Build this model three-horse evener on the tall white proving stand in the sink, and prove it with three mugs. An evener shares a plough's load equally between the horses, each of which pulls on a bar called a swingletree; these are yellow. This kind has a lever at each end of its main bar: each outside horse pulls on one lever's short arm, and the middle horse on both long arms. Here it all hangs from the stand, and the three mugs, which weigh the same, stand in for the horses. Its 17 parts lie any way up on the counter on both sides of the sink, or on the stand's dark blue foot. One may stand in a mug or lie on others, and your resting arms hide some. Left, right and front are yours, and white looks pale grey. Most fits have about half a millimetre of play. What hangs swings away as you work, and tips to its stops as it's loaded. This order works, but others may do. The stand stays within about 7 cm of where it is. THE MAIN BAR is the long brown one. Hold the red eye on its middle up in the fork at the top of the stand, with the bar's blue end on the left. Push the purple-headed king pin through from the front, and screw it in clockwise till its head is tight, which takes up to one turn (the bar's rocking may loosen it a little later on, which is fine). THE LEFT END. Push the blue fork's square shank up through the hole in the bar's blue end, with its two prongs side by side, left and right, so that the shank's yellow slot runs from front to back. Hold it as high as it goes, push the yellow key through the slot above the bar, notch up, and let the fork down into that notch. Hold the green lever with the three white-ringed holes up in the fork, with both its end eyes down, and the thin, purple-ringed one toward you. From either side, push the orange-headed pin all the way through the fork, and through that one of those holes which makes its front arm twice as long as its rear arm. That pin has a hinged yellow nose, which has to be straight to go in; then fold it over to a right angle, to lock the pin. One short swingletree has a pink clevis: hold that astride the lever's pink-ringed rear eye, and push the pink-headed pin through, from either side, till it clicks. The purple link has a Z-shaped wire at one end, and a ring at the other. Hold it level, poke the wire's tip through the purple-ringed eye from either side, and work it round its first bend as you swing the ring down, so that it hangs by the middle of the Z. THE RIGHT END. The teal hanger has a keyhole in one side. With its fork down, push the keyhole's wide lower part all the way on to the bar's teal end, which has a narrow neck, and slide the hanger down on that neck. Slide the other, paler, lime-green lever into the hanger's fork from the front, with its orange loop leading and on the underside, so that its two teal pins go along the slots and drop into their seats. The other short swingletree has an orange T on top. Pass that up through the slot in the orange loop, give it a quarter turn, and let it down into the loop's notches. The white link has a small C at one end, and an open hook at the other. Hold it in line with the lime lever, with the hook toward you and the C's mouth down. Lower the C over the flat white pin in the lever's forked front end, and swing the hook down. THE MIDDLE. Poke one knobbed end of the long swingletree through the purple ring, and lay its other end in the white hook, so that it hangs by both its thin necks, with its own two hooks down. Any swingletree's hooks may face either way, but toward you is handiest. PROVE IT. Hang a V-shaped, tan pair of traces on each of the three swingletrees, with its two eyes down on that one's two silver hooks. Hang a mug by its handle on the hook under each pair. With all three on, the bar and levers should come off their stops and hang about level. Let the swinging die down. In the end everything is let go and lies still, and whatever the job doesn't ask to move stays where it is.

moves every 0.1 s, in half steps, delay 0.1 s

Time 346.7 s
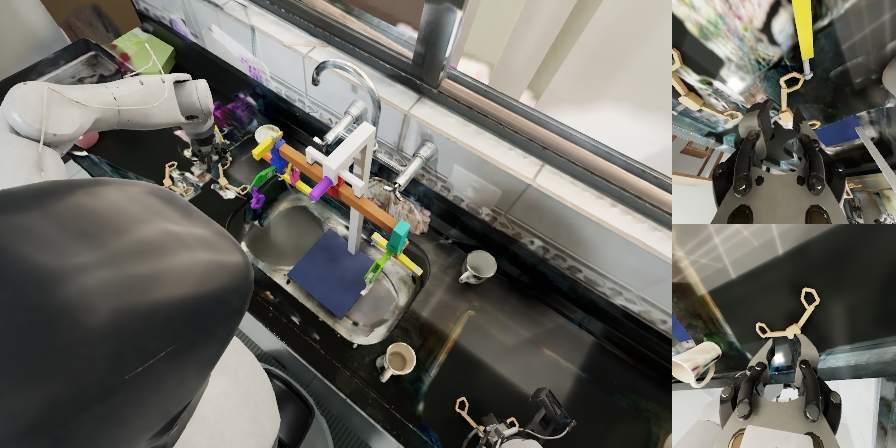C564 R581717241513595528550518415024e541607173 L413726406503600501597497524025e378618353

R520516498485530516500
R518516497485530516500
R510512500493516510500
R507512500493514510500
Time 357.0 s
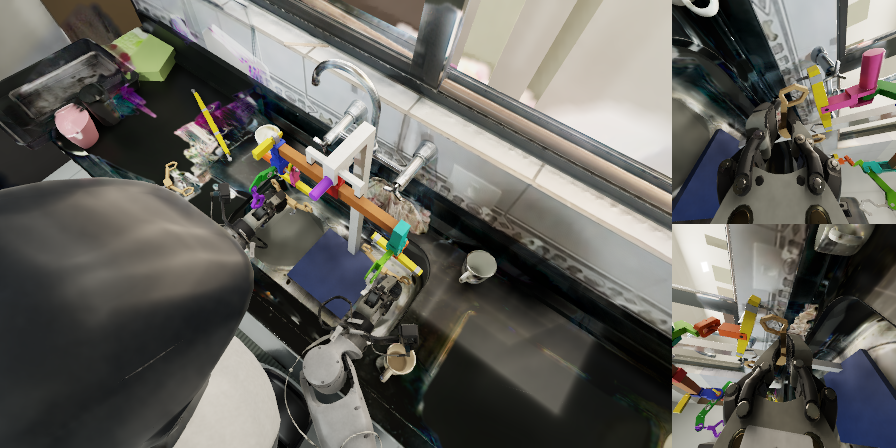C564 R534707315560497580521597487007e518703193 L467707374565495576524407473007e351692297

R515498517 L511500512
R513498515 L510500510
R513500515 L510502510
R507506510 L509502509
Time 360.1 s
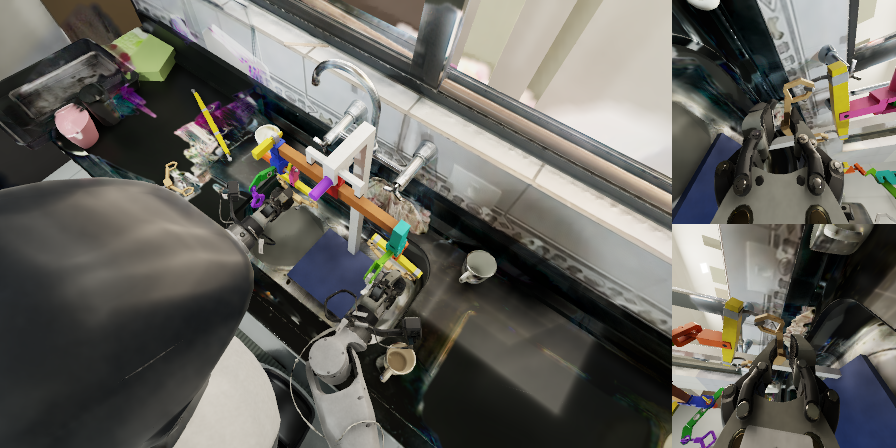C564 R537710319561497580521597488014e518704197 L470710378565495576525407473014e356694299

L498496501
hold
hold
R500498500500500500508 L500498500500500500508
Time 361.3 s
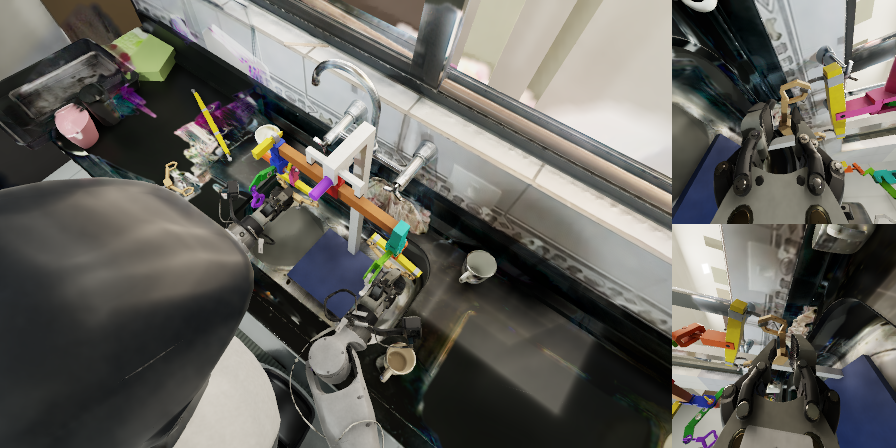C564 R536709319560496580521597488018e518704197 L470710378565495576524407473020e356694299

hold
hold
hold
R489500485 L488500487
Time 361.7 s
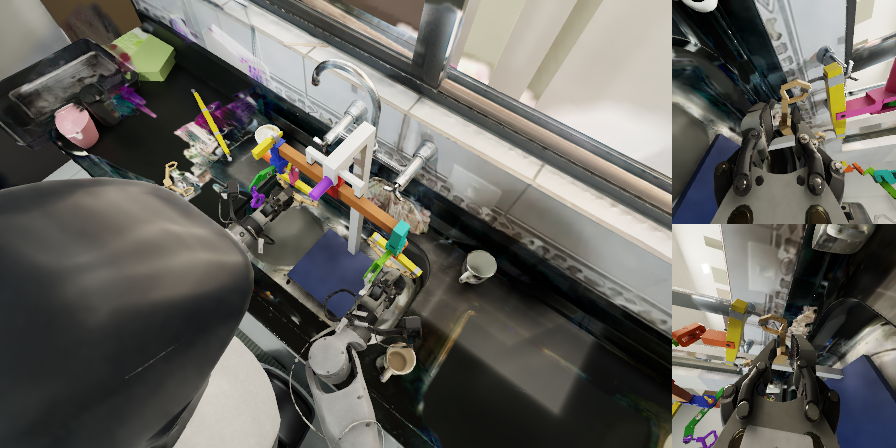C564 R536709319560496580521597488018e517704197 L470710378565495576524407473020e355694298

R481500474 L480500475
R476506473 L480500475
R479506478 L483498480
R484504482 L485498483
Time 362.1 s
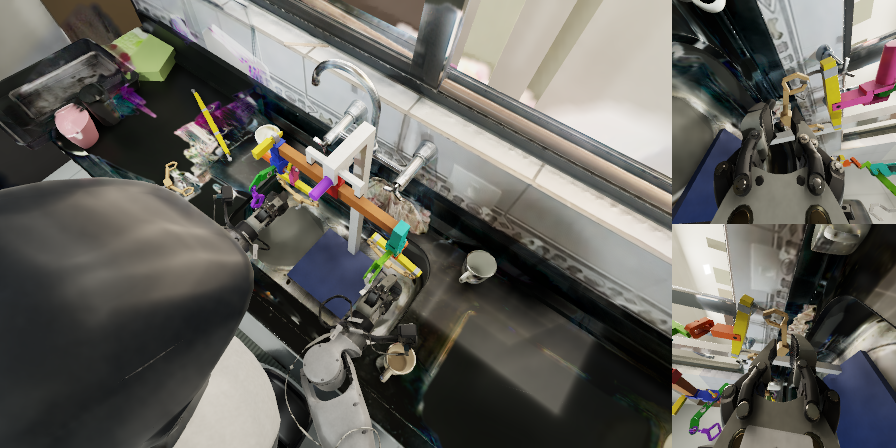C564 R534709315561496579521597488018e517703194 L467710374565495576525407473020e352692296

R487502485 L489498485
R488502487 L492498489
R489504488 L493496490
R490504490 L493496490
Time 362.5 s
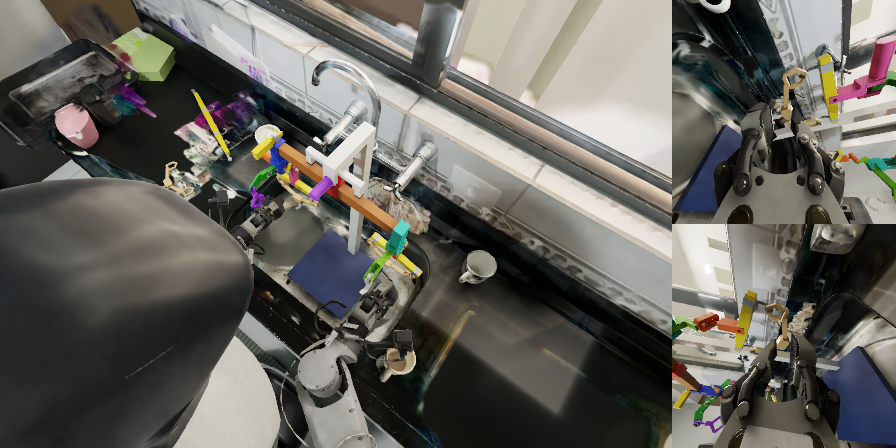C564 R531709312561496579521597488018e516703192 L465710371565495576525407473020e350691295

R490502490 L493496490
R490502490 L493498490
R493502493 L495496494
R495502496 L499496498
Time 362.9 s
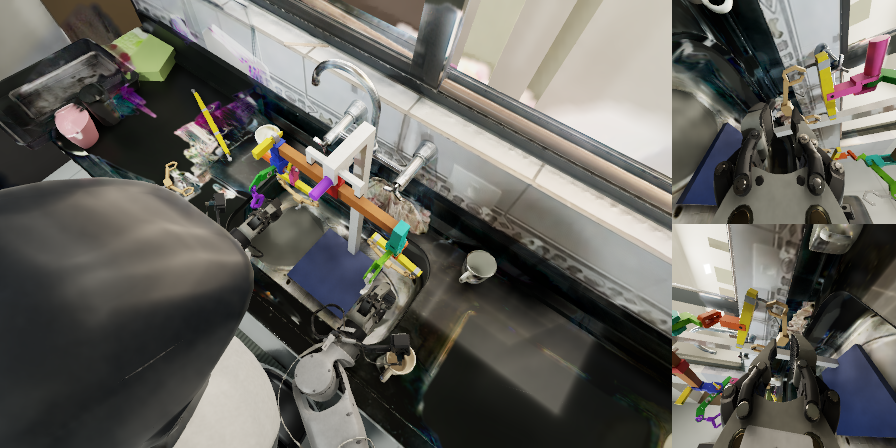C564 R530709310561496579521597488018e516703191 L463710369565495576525407473020e348690294

hold
hold
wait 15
R499498498493486500500 L479490512503502515500
R498496494483472500500 L457478526508502531500
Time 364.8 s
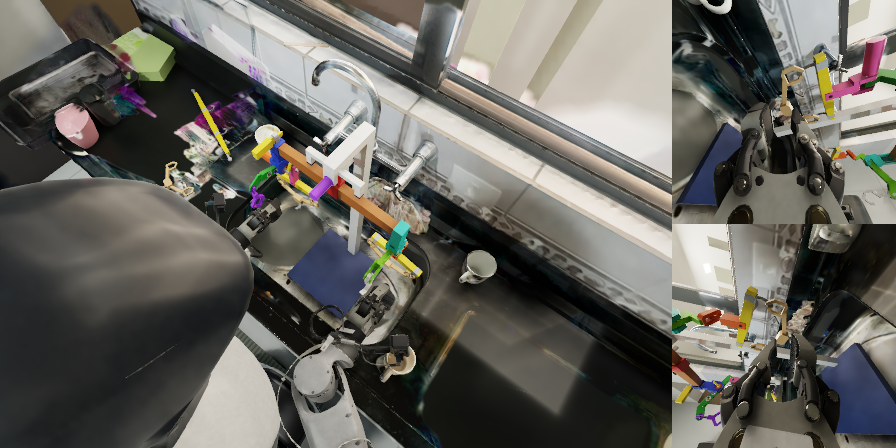C564 R529709310559498581521597488018e517702189 L462710370565496576526407473020e347688295

R505490489482468498500 L446468532510502537500
R506486491483468497500 L447468529509504536500
R506488491480468497500 L451472531507504537505
R506488491480470497500 L456478534505504538505
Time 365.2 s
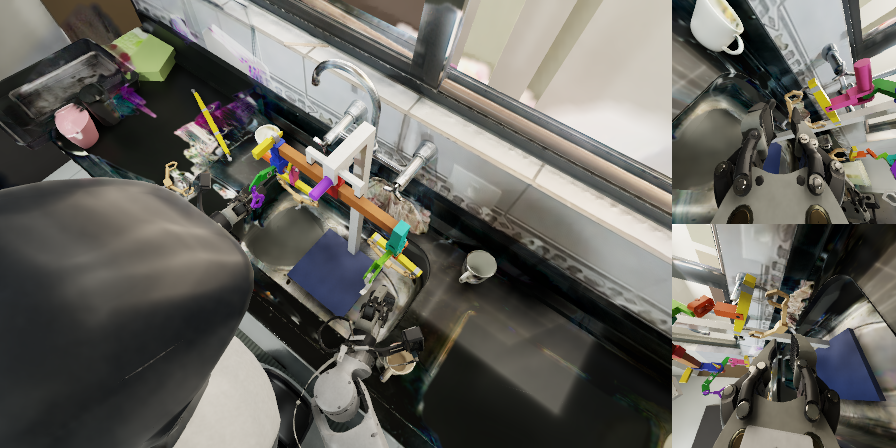C564 R528708309538510592524595480018e528692182 L452705376566509575548419467020e337676301

R506486491484470495505 L463480537504504536500
R507486493485468493505 L466484542503504538500e482448530
R511486492484470492500 L472490547500504537500e493456535
R513486493486472488500 L476492552497502537500
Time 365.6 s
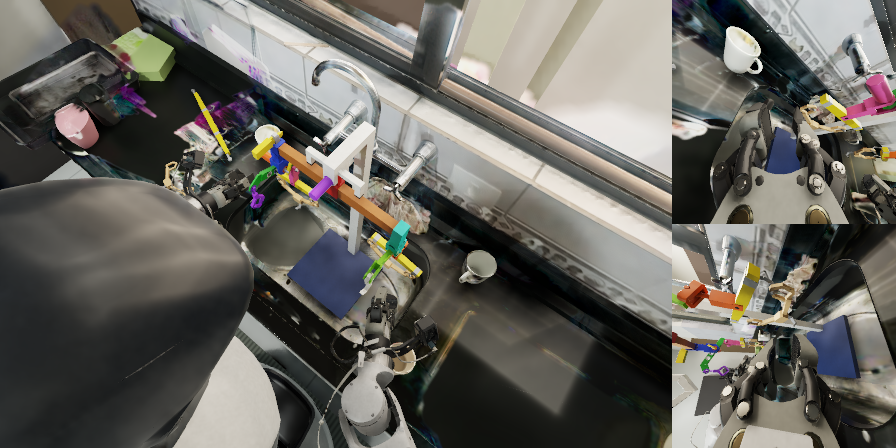C564 R528707308516521596531592475022e538679177 L444702384563526573568436464024e332663309

R513486493488472487500 L480496554495502538500
R513488493487472485500 L485494558497502537500
R516488495489474481500 L487498561496504535500
R518488497492474479500 L490500561496506535500
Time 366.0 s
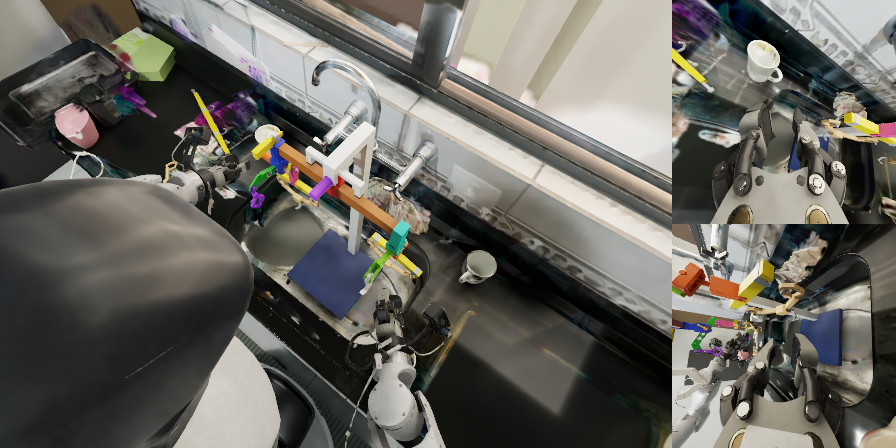C564 R529704307497530595544586474023e544668174 L440702394555545570582455465024e334653321

R519486499494474477500 L489506567496510532500
R520486498494476475500 L493510572498514528500
R522486499497476475500 L494514576500518524500
R520488500497478475500 L504516574500520517500
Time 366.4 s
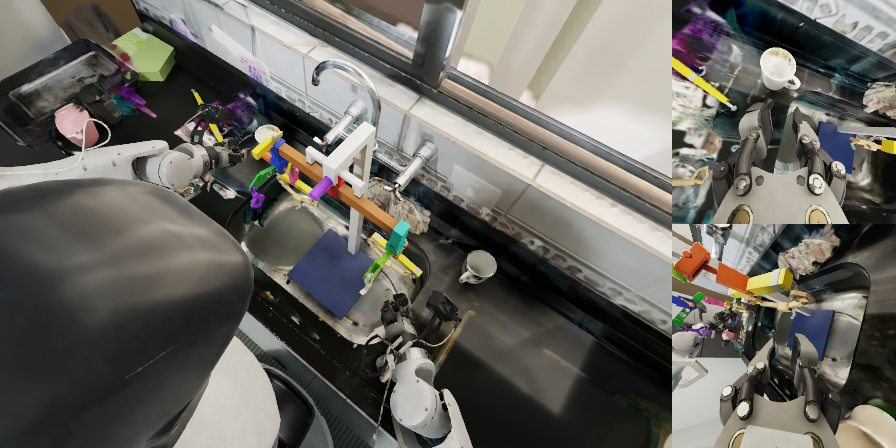C564 R531702307483537592562576481023e547662174 L437705407550560563586473457024e340645331

R517492500497486482500 L502512553500512510500
R513490501499486486500 L505516551497516507500
R514492499499482481500 L508526559497524510500
R516490501497486482500 L502524560499516508500
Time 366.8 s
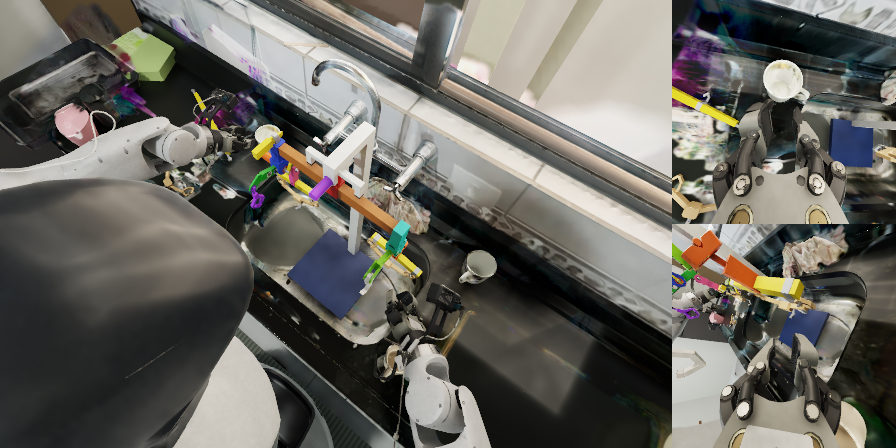C564 R533700307476541588574567489023e548660175 L438709418553565554581481444024e346653335

R514490499497484482500 L505522558497518507500
R514492495497480482500 L509526563497524510500
R515492497498486484500 L505522558499518508500
R516494491497482482500 L505508531500506503500
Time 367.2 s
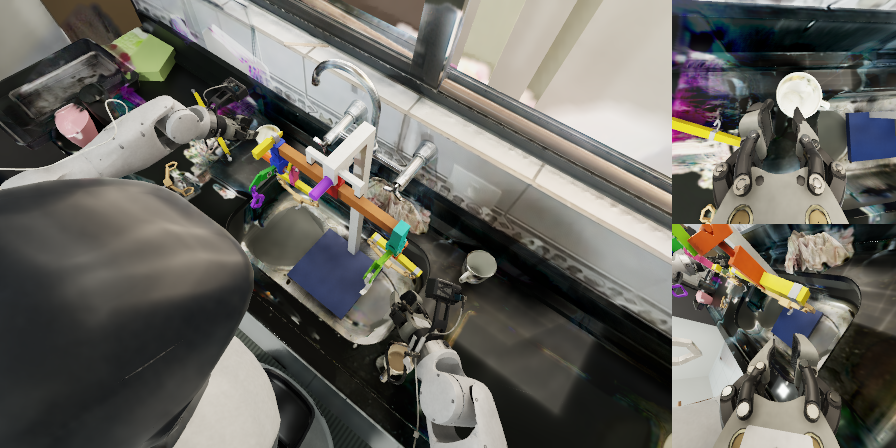C564 R535699307470546583582557498023e549659175 L439714430556570544571486431024e355660339

R513498483494474477500 L501502509
R522500479491476477500
R518498474492476479500 L502504499
R519502469492474479500 L502504499
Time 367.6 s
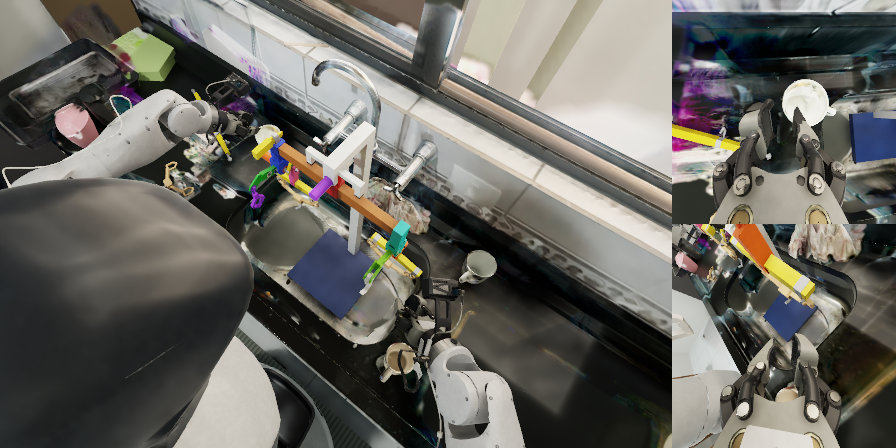C564 R536699303463556574589544511023e549657176 L439714433557570544570486430024e358661341

R519508464489472478500e501498502 L502504499
R519510459488474479500 L502504499
R517510458486474481500
R516514454486474481500
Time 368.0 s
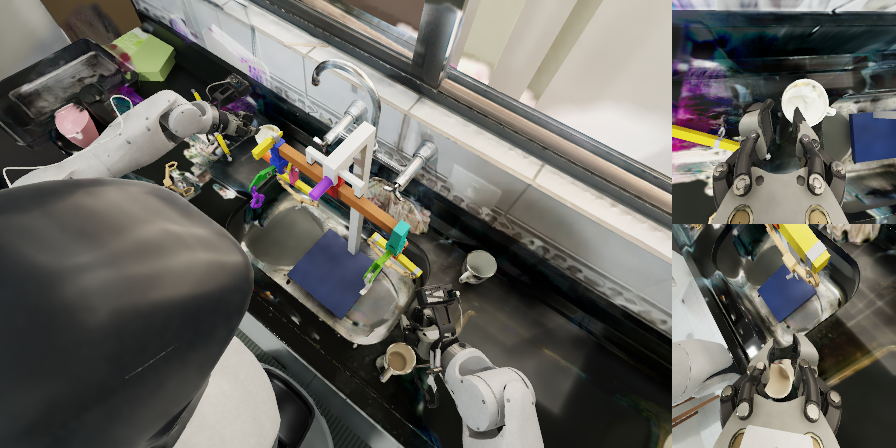C564 R538702295458568560591532527023e550656176 L439714432557570544571486431024e358661341

R517510455488474479500
R517512458487476482500
R514508468489480485500
R510508473492484489500
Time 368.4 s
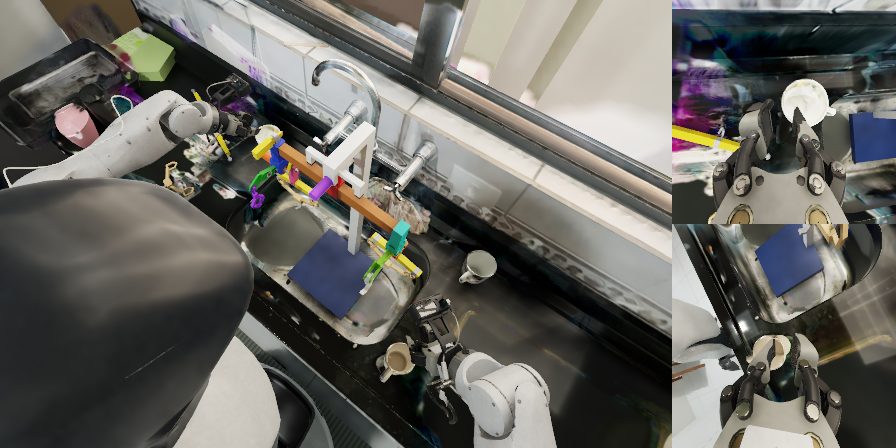C564 R540705286458579545588524541023e550655176 L439714432557570544571486431024e358661341

R503502488495490494500
R505502489496492495500
R505502489498492494500
R506504488495492494500
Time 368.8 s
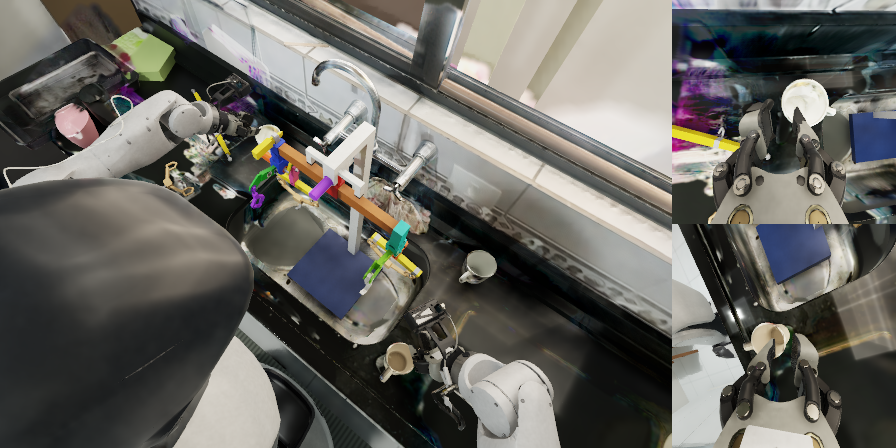C564 R540706282459583538585521548023e550654177 L439714432557570544571486431024e358661341

R503504488496492495500
R501502492498494497500
R503502490496494495500
R505502489496494495500
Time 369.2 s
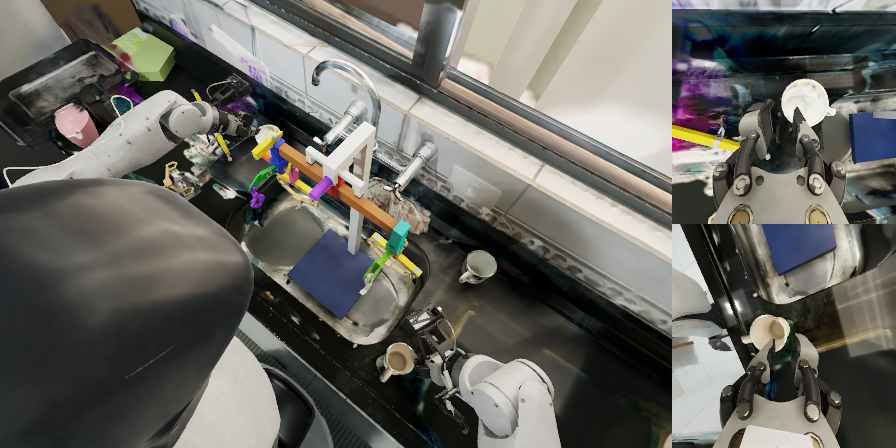C564 R541707280460585534584519551023e550654177 L439714432557570544571486431024e358661341

R503500493498496497500
hold
hold
hold
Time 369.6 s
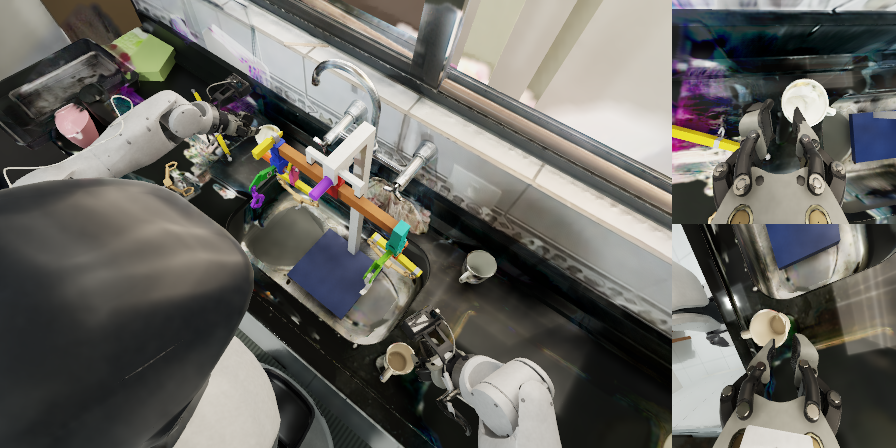C564 R541707279461586531583518553023e550655177 L439714432557570544571486431024e359662341

hold
R494518509 L511514509
R487536517 L524528520
R482536516 L527528517
R484526512 L521520515
R491516509 L511510509
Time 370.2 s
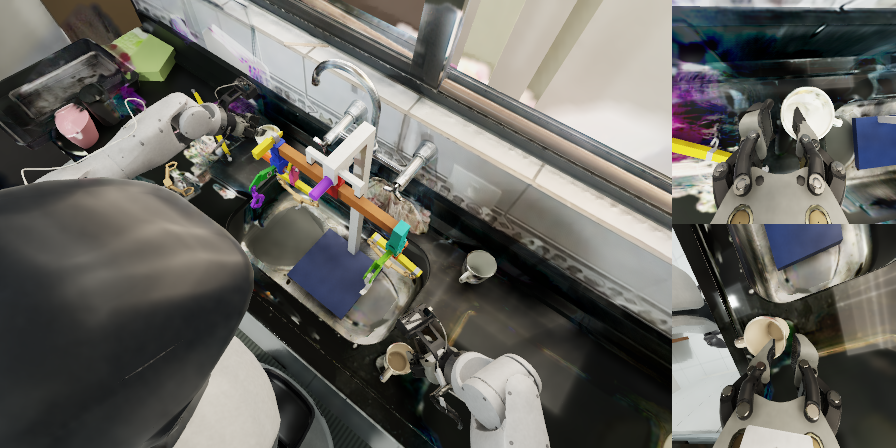C564 R539712281461587531583518553023e551657179 L443719436556570544571486431024e364664343

R494512505 L508506504
R498506504500500503489 L504502502502502499489
R498502501500500503489 L503500500502502499489
R500500503500500500493 L500500500500500500492
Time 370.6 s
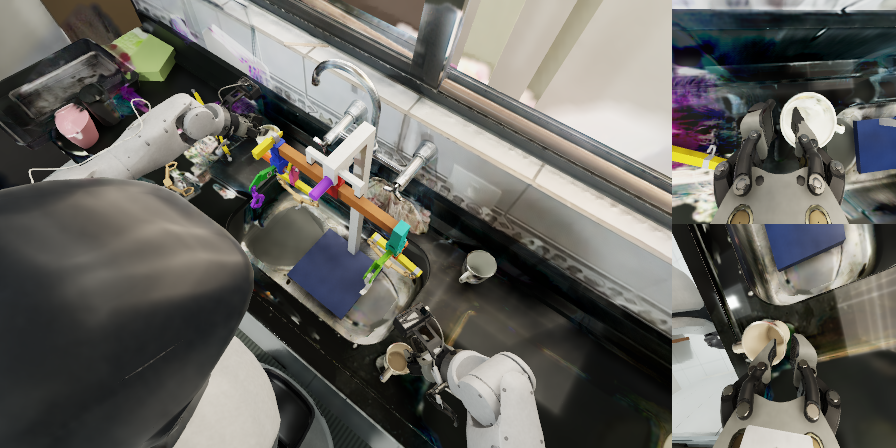C564 R538714282460586531582519553016e551659180 L444720437557570544570486430018e366665343

hold
hold
hold
hold
R500500500500500500487 L500500500500500500487
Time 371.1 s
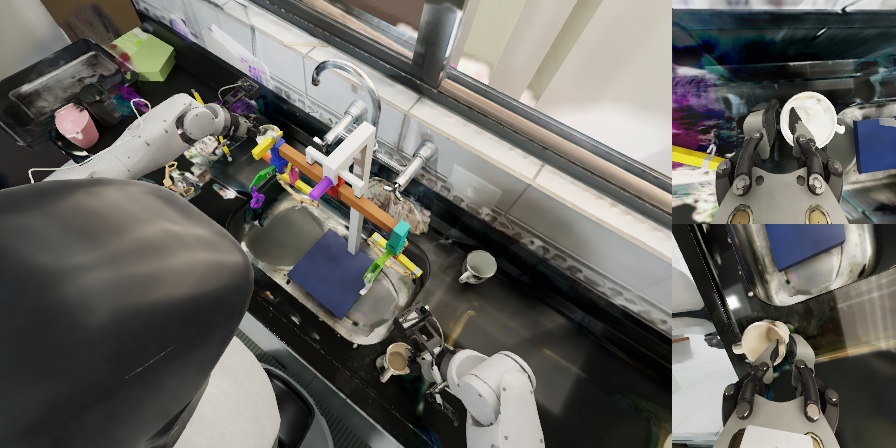C564 R538714282460586531582519553013e551659180 L444720437557570544570486430013e366665343

R500500500500500500487 L500500500500500500487
R500500500500500500494 L500500500500500500493
R500500500500500500494 L500500500500500500493
R500500500500500500494 L500500500500500500493
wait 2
R500480500 L500480500
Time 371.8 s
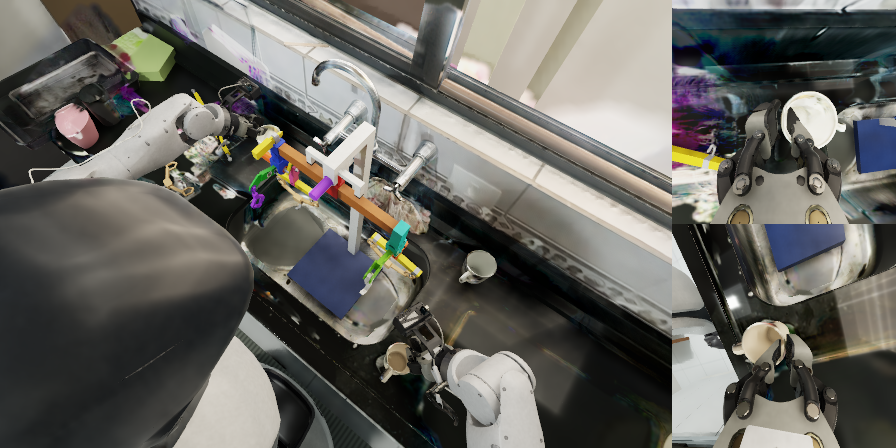C564 R538714282460586531582519553006e551659180 L444720437557570544570486430008e366665343

R500460500 L500460500
R502446503 L500444503
R504446502 L499440506
R504468502 L501462504
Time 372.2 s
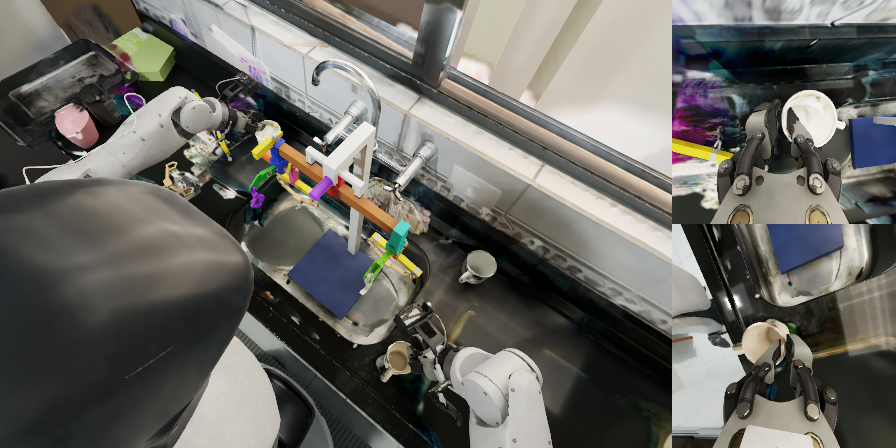C564 R538707282460586530582520553006e551657180 L444714436556571543570486430007e365663344

R504488502 L501480504
L498494501
L498494501
L500494503
L500494503
L500496503
